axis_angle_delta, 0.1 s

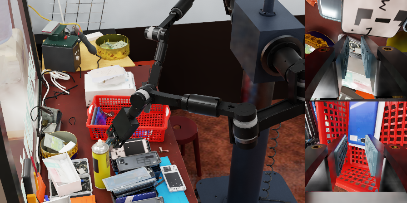R 468 -119 113, 32 47 -83, -22 -81 -54, 24. L 672 127 115, 46 -21 -86, -25 90 -36, 16. Camera 760 1720 1394, -14 -82 -55, -99 17 0

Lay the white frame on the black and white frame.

right position: 0.1 -0.1 3.7; rotation: 0.95 0.27 0.14 0.2; gripper: 2.6
left position: -2.1 -0.1 0.0; rotation: 0.35 0.53 0.77 0.4; gripper: 1.7
